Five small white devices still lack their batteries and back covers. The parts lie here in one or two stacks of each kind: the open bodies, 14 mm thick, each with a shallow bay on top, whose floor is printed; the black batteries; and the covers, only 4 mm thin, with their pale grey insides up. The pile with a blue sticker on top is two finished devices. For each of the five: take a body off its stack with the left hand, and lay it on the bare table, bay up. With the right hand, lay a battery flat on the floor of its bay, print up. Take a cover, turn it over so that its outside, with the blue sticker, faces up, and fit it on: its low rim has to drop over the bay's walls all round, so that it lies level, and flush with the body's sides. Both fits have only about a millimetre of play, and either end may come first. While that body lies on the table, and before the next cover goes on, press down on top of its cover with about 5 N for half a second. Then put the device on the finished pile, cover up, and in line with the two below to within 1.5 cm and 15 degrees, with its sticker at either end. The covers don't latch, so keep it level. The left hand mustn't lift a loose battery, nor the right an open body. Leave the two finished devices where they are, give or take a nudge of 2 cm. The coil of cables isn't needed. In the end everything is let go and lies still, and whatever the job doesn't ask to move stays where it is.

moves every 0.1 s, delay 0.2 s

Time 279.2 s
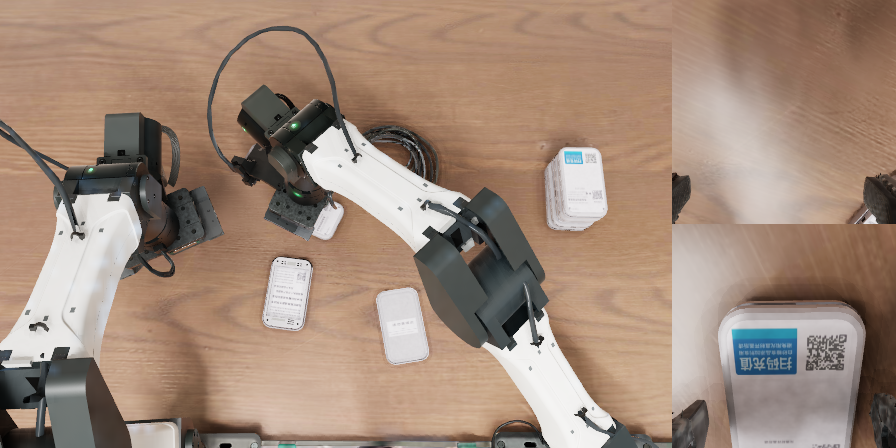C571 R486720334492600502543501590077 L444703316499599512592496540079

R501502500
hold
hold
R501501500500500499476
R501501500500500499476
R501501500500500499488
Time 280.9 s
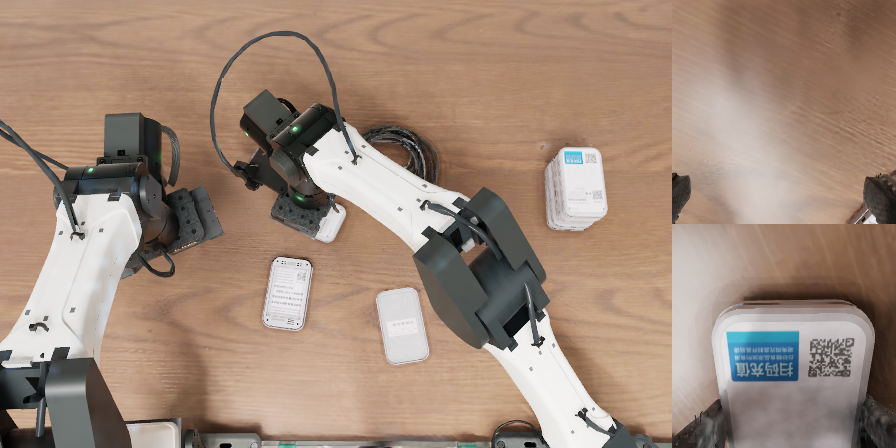C571 R490718332493600501544502590060 L444702316499599512592496540079

R575454516505530504500 L514500497500506500500
R576459514505530503500 L528500495501512500500
R575462512505529502500 L548500491502520500500
R574462511506529502500 L560499489503525500500
R576462511506529502500 L566500488503528499500
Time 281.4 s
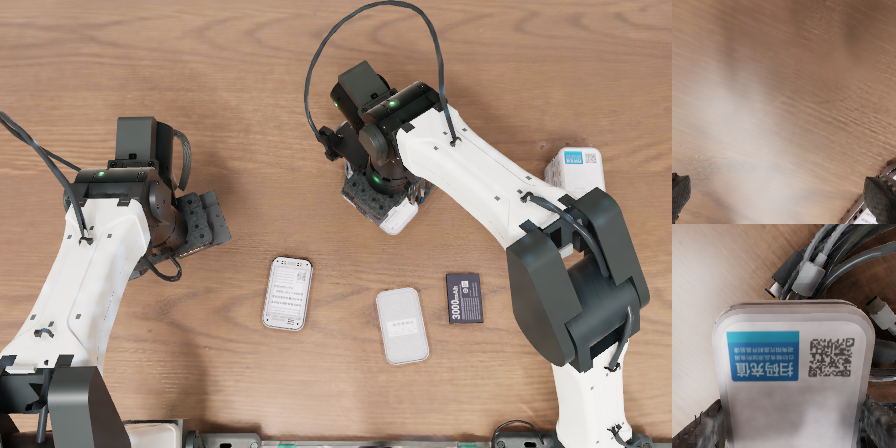C571 R519708335494600503572502569060 L451703314500599512595496530079

R577463509505529501500 L566500489504528499500
R578464508504529500500 L562503491504526498500
R578466505504529500500 L558506491504523498500
R578467505504528500500 L539516494502515498500
R579467504504528499500 L522527496500509499500
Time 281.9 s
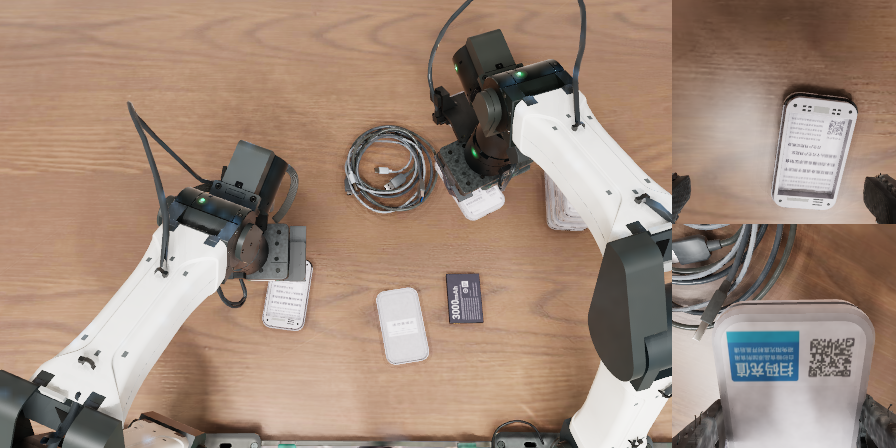C571 R550701338496600505593502538060 L477703309507598516599495491079

R576468504504527499500 L508532494495504502500
R573466508506526499500 L503530492492503504500
R552479510508519498500 L504521494493502503500
R533496509508513498500 L505515497495502502500
R516506505505507498500 L506510498497502501500
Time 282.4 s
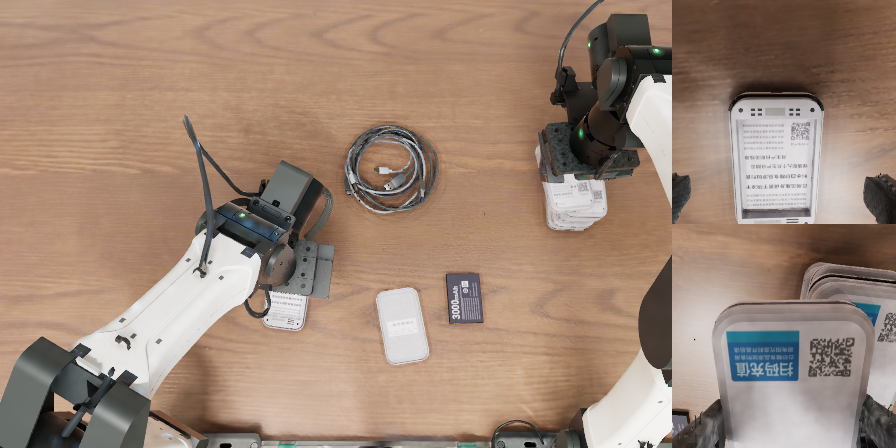C571 R580697338497600503600503503060 L480711307506599512599496486079

R507508499503504499500 L506507499
R505504499502503499500 L506505500
R505501500502503499500 L507505500
R505497501503503499500 L506505500
R505497500502503499500 L506505500
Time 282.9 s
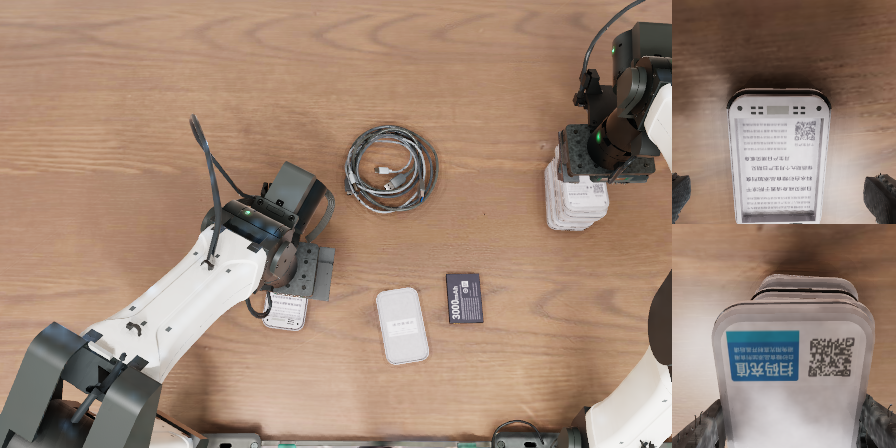C571 R582701339499600506600501501060 L480712306505599510599497485079

R505496499502503499500 L506504501
R505496499502503499500 L505501501
R505496499501503499500 L503500501
R505496499501503500500 L502499502
R504496499502503500500 L501499502
